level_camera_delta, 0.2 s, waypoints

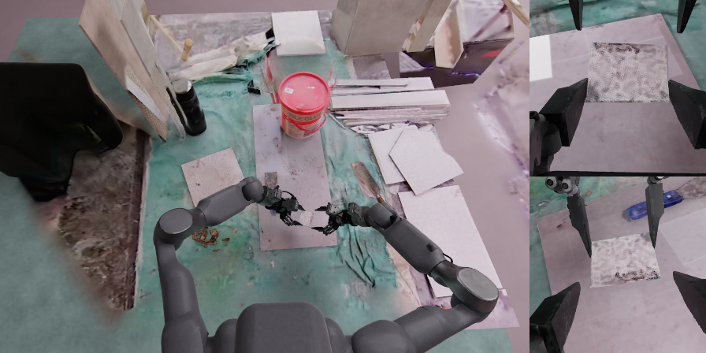R 185 1272 403, -71 68 18, 24 -1 97, 80. L 136 1286 415, 73 67 -16, -22 1 -98, 64. Camera 1383, -2 90 43, 100 2 0

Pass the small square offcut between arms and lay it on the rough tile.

R521489502504506493500 L470502513500488500459
